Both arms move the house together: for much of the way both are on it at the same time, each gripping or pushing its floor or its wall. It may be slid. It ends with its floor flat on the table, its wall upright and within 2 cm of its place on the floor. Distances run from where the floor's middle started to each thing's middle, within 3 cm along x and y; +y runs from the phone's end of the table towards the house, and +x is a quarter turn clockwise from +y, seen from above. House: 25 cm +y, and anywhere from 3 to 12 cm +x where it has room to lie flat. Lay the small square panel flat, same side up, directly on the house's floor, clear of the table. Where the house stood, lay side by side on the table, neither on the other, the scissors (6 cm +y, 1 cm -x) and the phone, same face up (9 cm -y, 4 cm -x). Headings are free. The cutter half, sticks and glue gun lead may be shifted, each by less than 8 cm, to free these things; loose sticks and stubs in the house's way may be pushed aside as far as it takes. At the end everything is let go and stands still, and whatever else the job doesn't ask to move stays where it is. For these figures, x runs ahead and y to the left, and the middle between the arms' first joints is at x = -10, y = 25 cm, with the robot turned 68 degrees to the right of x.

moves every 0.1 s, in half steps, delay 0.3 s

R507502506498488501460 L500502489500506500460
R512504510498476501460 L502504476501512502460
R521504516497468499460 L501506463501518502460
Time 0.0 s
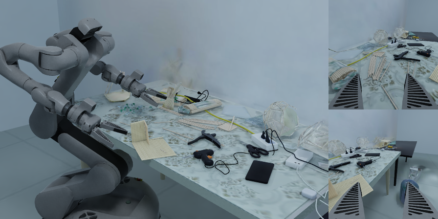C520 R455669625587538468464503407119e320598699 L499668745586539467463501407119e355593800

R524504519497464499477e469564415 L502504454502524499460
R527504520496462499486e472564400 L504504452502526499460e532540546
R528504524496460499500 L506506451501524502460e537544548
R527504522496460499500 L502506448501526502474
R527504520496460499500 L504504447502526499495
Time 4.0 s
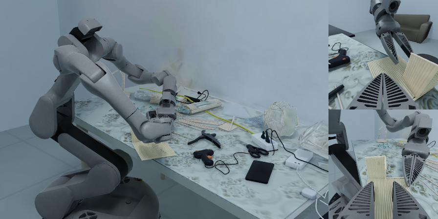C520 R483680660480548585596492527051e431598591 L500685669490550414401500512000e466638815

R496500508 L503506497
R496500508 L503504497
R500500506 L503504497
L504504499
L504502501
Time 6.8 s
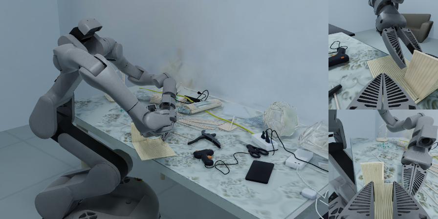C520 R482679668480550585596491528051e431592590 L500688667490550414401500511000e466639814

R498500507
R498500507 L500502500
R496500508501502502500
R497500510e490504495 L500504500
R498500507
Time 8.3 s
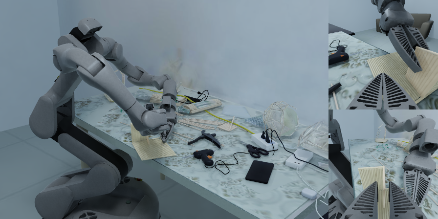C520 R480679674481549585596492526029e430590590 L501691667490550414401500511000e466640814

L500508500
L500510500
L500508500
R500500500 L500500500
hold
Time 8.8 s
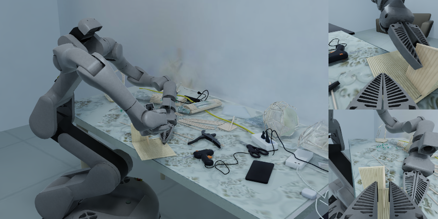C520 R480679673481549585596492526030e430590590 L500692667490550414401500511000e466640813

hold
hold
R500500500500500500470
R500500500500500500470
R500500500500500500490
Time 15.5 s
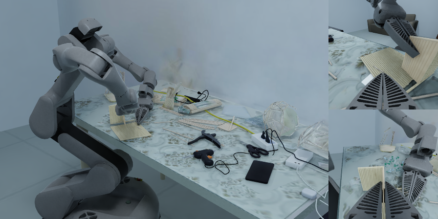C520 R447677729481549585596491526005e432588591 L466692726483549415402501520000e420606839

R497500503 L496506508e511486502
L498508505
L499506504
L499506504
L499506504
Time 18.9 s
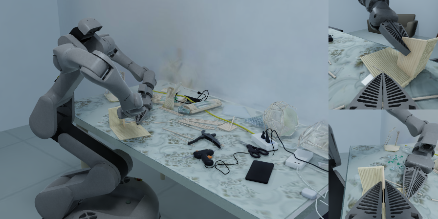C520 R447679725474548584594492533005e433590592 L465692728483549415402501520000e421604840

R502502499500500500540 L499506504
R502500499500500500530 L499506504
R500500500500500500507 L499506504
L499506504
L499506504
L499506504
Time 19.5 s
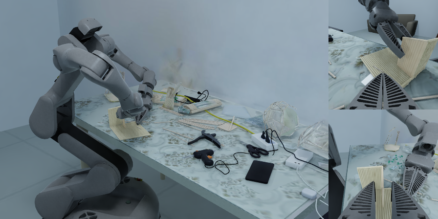C520 R448679724474549584594492533044e433590592 L465692728483549415402501520000e421604840

L499506504
L499506504
L499506504
L499506504
L499506504
L499506504
L499506504
L499506504
L499506504
R509498473 L499492504
R519498448 L499476504
R527498433 L501462502
R528498430 L502458499
R537498431500506500500e457510482 L523472498501492502500e503474503
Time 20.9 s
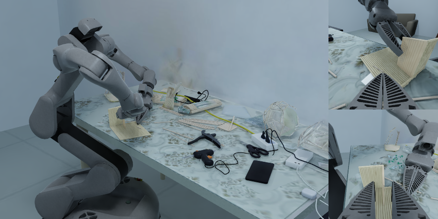C520 R448679721474548584594492534045e432590591 L466691728483550415402501520000e420603840

R542498434500508500500e455514482 L544484499503486501500e511478502
R534498453502508499500 L534492500503490501500
R542498463502514499500 L532494499501492502500
R551498460501522502500 L542496498501490502500
R558500453501524502500 L551496500502486499500
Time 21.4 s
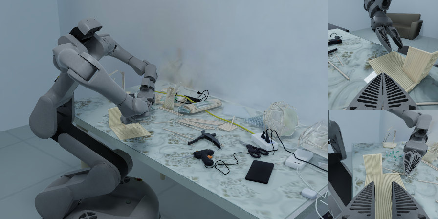C520 R456678705476549584595492531045e422591587 L472684729488551415401500514000e419598840

R541500468500516500500 L534496500502490499500
R541500468500516500500 L532496499502492499500
R551498460501522502500 L542494498500490500500
R561498452499526503500e459516494 L548492497500488500500
R541500466498518501500e471514496 L536496500502492499500
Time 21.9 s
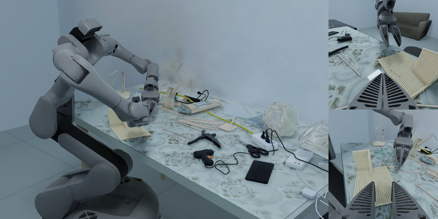C520 R468678696489548587598492516045e415593585 L480684729495552415400499505000e421598840

R541502468501518502500 L536496500502492499500
R551504460501520502500 L545496501502488499500
R561504452501524502500 L549496501502486499500
R540502469501518502500e478512499 L534496500500492500500
R540502469499518503518e478512499 L533494498500492500540
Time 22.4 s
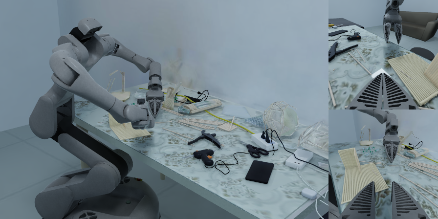C520 R480677687504548588600493499045e409595584 L490683729502553416400498497000e423598840

R549502461501522502518 L545494501502488499540
R558502455501524502510 L549494501502488499540
R541504468500518500500 L531494497500492500540
R541502468500518500500 L533496498502492499540
R553500459501522502500 L544494499503488501537
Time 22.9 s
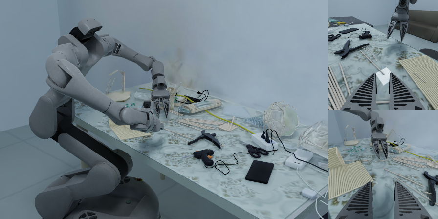C520 R492677678519547586598495482062e404597583 L500683729510555417401498487040e425599840

R563500451499524503500 L549494499502488499521
R543500467498516501500 L533496498502492499509
R543498467500516500500 L534496500500492500500
R557496458500522500500 L543494501500488500500
R563500451500526500500 L549494501502486499500
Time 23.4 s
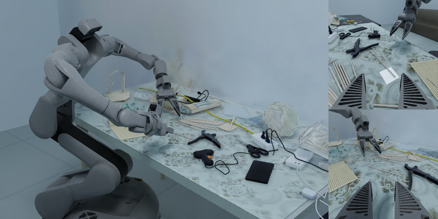C520 R503678669531548582594496466062e403597583 L508682729516556419402498479096e428599840

R541500468500516500500 L533496498502492499500
R541500468501516502500 L533494498502492499500
R551502460501522502500 L545494501503490501500
R558504453499524503500 L549494501502488499500
R538504469499516503500 L536494500502492499500
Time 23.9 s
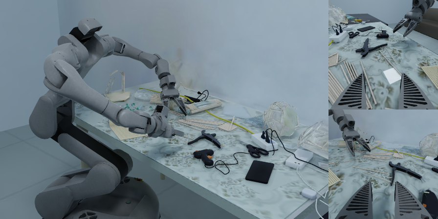C520 R515677661544547576588496452062e402597583 L517682729523557421404498471097e431599839

R540502469498516501500 L532496499500492500500
R553500459500522500500 L543496501500488500500
R559502453501524502500 L549496501502486499500
R536506470501516502500 L534496500502492499500
R537506472499516503500 L532496499503492501500
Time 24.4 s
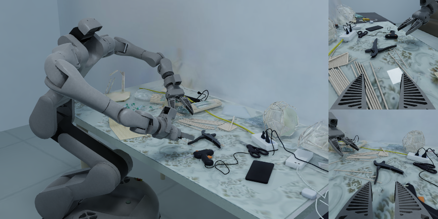C520 R529677650557548567577497436063e404597583 L528681729530559425408498461097e436598838

R549504461499520503500 L542496499503488501500
R558502455501522502500e516512503 L549494499502488499500e523510494
R538506469501516502500e509512501 L532496501500494500500e513514495
R531518467499516504500 L539488501499492498500
R546510458499522503500 L544492499502488499500
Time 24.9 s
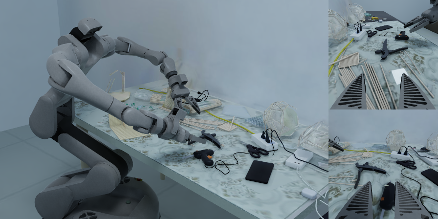C520 R542675641568548556565497424063e407597583 L537681729537561429412498453097e441598837

R556504456501524502500 L549494499502488499500
R535506472501514502500 L533494498502492499500
R537508472499514503500 L536494500502492499500
R549506461499522503500 L543496501502490499500e524506491
R556506456499524503500e526518507 L549494501502488499500e527506488
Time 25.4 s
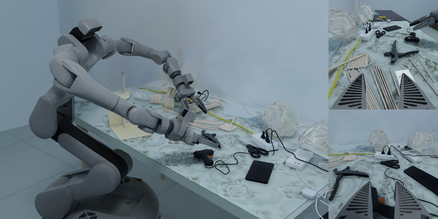C520 R553676631576548544551499414063e411598584 L547680730542561433416498445097e447598835

R535508472501514502500e517518505 L542482499501490497500
R527522469501516504500 L540486498501492497500
R544514458499522504500 L542494499503490501500
R554506457499522503500 L551490500502488499500
R535506474499514503500 L536490500501492497500e518506491
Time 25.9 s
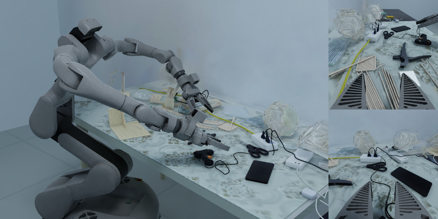C520 R565675622581549532537499407063e417600585 L556680730548563438421499438097e452598833

R537512474501514502500 L535496498501492497500e520506491
R550510463501520502500e536524517 L553482493499490496500
R558512460499522503500e542528521 L559484493501490496500
R529524474499514504500 L542490498501494497500
R532534484499508504500 L546476492498498494500
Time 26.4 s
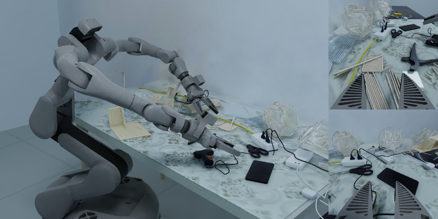C520 R577675613585549518521500402063e425601588 L564681730551565444427499432097e459597829

R548534480501508502500 L543496491
R548534487501506502500 L552482485497498492500e523532494
R538532493501504502500 L558462483496496489500e515546499
R531526497 L538480486498498494500
R524526502 L523494492
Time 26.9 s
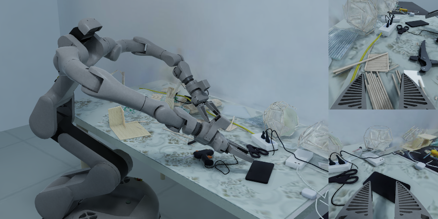C520 R589679605586550508509500400063e434607594 L571688730552567447429498429097e466597826

R520524501 L519494495e499546498
R516520503 L514498497e496552499
R511516502 L504506494
R510512503 L505504496
R508510504 L508500497e497532497
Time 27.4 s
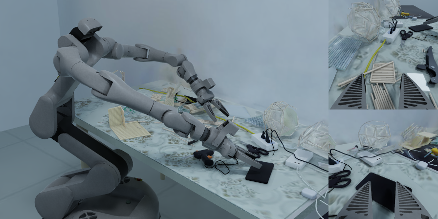C520 R596684603586551507508500400063e441612600 L578685728555565447430501429097e468606825

R508510504 L508502497e495536498
R507510502 L504504494
R507510502 L506502498
R505510502 L504500501
R501508504 Le496516499
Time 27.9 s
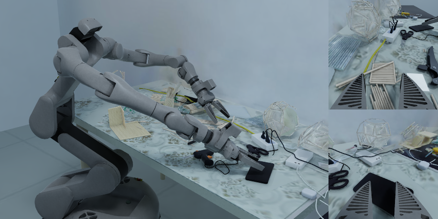C520 R599686603586551507508500400063e444614603 L579687727555565447430500429097e468614824

R499506504 Le496516499
R499504503
hold
hold
hold
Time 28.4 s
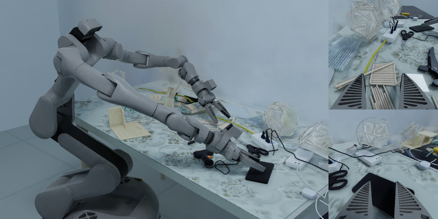C520 R600687603586551507508500400063e445615604 L579687727555564447430500428097e468616824

hold
hold
hold
hold
L504502499
L505506496500504500500
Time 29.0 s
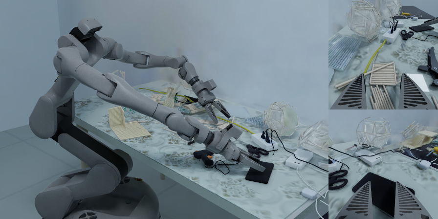C520 R600688603586551507508500400063e445615604 L579687727555564447430500428097e468616824

L505504496
L509498497497504499500
L509500495e502512495
L508500499499502498500e502514495
L505504496
L504506499
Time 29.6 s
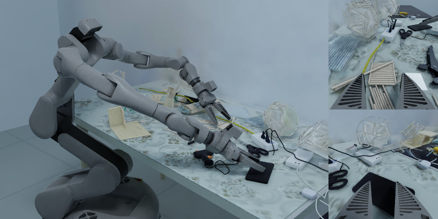C520 R600688603586551507508500400063e445615604 L580689726553565445428500431097e469617823

L503508497
L504504499
L504504499
L504504499
L501508497
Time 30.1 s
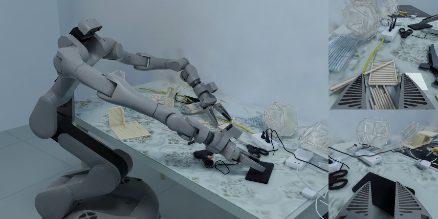C520 R600688603586551507508500400063e445615604 L580691726553564444427500431097e469619822

L502504499
L502506499
L502510499
L499510498
L500506500
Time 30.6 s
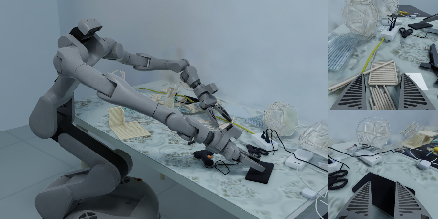C520 R600688603586551507508500400063e445615604 L581692726553564444427500431097e469620822

L500504500
hold
L502502499500502500474
L502502499500502500474
L503502503500500500489e499508498
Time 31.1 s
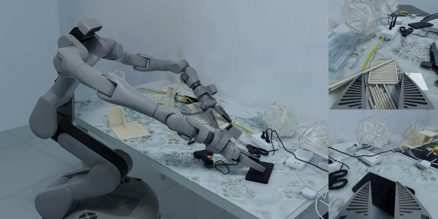C520 R600688603586551507508500400063e445615604 L581693726553564444427500431097e469620822

L501502502500500500493
L497502499500500500493
L500500500500500500493
hold
L500498500
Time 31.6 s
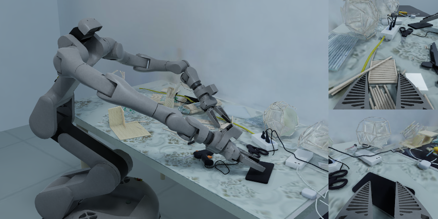C520 R600688603586551507508500400063e445615604 L581693726553564444427500432079e469621822

L500496500
hold
L500494500495500504490
L502490499491500510490
L504486501490500512504
L504484501487500511500
L497482497487500511490
L492480496489500510490
L480482492493500505504
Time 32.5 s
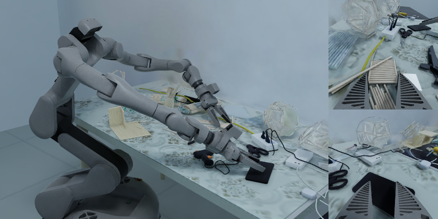C520 R600688603586551507508500400063e445615604 L581692726548564440427491432079e470620822

L471484489
L457494486499502503490
L455498487
L457496488500502500504
L457496488
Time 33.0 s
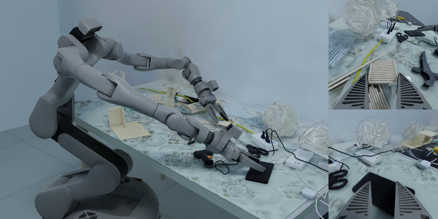C520 R600688603586551507508500400063e445615604 L577688725545563437428483432079e468620823

L454498485503500497490
L453498481506500493490
L464504483505502496504
L471502485505502496500
L474494486506500493490
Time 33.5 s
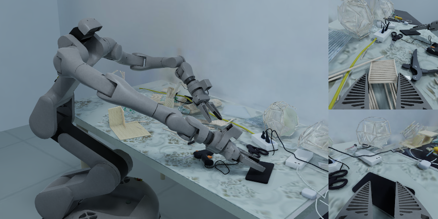C520 R600688603586551507508500400063e445615604 L567686722547563438428486432079e462620826

L471494485506502493490
L481498490503502497504
L486496492503500497500e491514499
L488494491502500495500e491516499
L488494491502502495490
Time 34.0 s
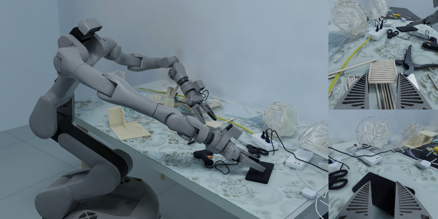C520 R600688603586551507508500400063e445615604 L561686719549564441427493432079e459622827

L492496495
L494494496502500495504
L492494496
L492496495503500497500
L494496496503500497490
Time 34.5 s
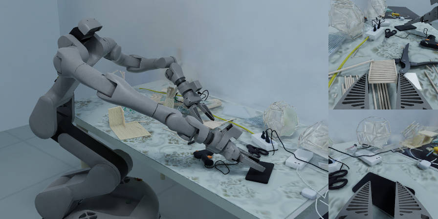C520 R600688603586551507508500400063e445615604 L558686718551564443427497432079e458623827

L496494495
L499494496499500498504
L499496498
L501496497
L502494499
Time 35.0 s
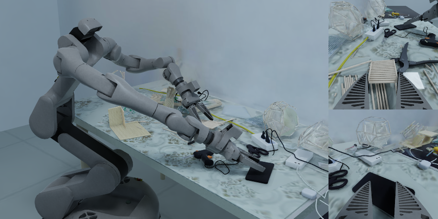C520 R600688603586551507508500400063e445615604 L556686717553564444427500432078e457624827

L502494499498500501490
L502496499
L502498499500500500504
hold
hold
hold
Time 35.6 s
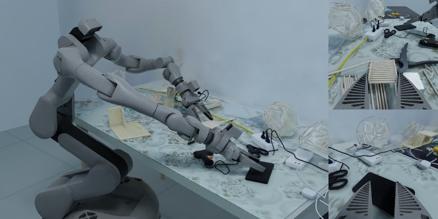C520 R600688603586551507508500400063e445615604 L556686717553564444427500431078e457624827

hold
L472498487
L445492473
L456496478
L455490489500504500500
L442480492500506500500
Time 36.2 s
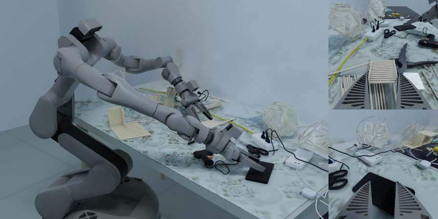C520 R600688603586551507508500400063e445615604 L553685716553564444428500431078e456625827

L425482487501506502490
L449494493
L449498489500518500504
L436494481500532500500e477456523
L448500485501522502500e487462517
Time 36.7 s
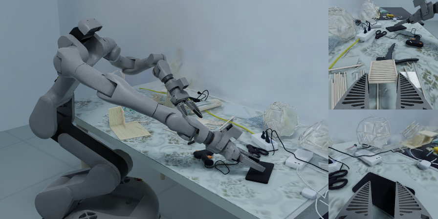C520 R600688603586551507508500400063e445615604 L540681712551564443425500433078e450626829

L450504486501524502500
L442498481500534500500
L433500480500538500500
L431500480500538500500
L431498480500540500500
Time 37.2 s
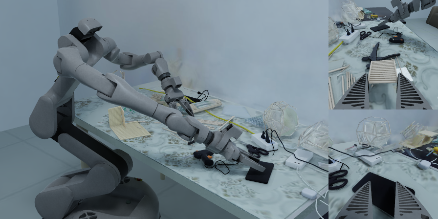C520 R600688603586551507508500400063e445615604 L527679708537564433413500452078e447620832

L434498482502540499500
L436496481502538499500
L437494480500538500490
L437496480500540500490
L437494480499540498504e534490488
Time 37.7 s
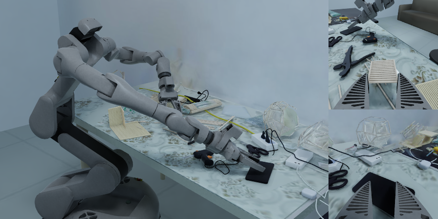C520 R600688603586551507508500400063e445615604 L511678704514564424402500481078e447612834

L443492483501540496500e535498485
L451486484499538496500
L459490492499538496490
L458496501501538496490
L462498507501540496504e540504481
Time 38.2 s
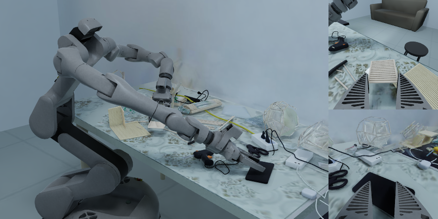C520 R600688603586551507508500400063e445615604 L492678699484564425402498520079e456607831

L469500514498540494500e534544483
L482486502493538492500
L477492506496538495490
L476494509496538495490
L475496507496538495504
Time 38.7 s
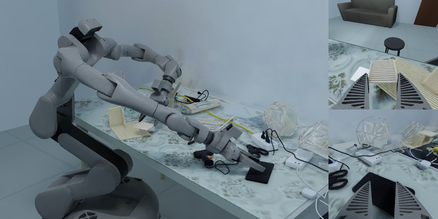C520 R600688603586551507508500400063e445615604 L478681702458564436415497552079e467606825

L469504509497540497500
L483502512495536493490
L507490506494522489490
L521496499496510489504
L505518502
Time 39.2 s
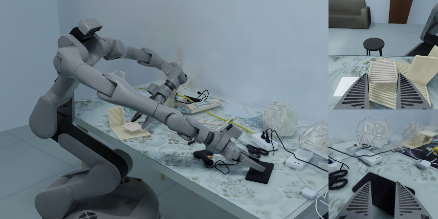C520 R600688603586551507508500400063e445615604 L466685706437562454438496578079e478611818

L499522503
L497520503500502500490
L495518504
L494514502500502500504e507494495
L494514502e507490495
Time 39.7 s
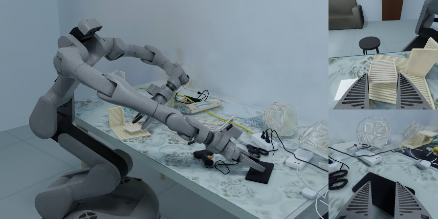C520 R600688603586551507508500400063e445615604 L467687707437565457444500583079e483607816

L508506499
L505508502499502498490
L501510502
L499508503499502498504
L499504503
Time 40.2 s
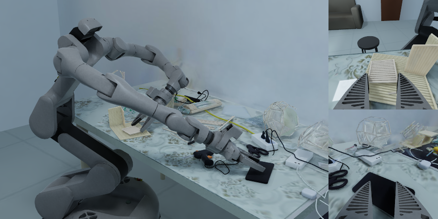C520 R600688603586551507508500400063e445615604 L466690707436564458444499583079e484607815

hold
hold
L498502501500500500490
L498502501500500500518
L498500501500500500518
L498500501500500500512
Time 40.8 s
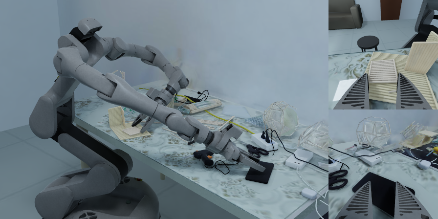C520 R600688603586551507508500400063e445615604 L466691707436565458445500583078e484608815

hold
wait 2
L510472498
L521446499
L548446491500494500464
L565460485499488498464
